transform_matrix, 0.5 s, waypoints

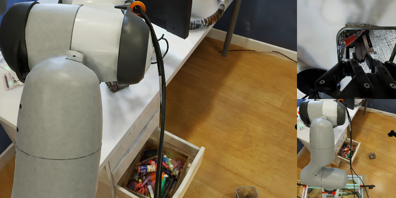R 692 57 82, 12 14 -98, -60 80 4, 27. Camera -94 -152 900, 62 6 -78, 10 -99 0
matrix: -0.794 -0.596 0.115 0.692 -0.582 0.802 0.136 0.057 -0.174 0.041 -0.984 0.082; gripper: 0.027

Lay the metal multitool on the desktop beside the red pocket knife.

matrix: -0.796 -0.596 0.106 0.688 -0.582 0.802 0.138 0.057 -0.168 0.048 -0.985 0.105; gripper: 0.000
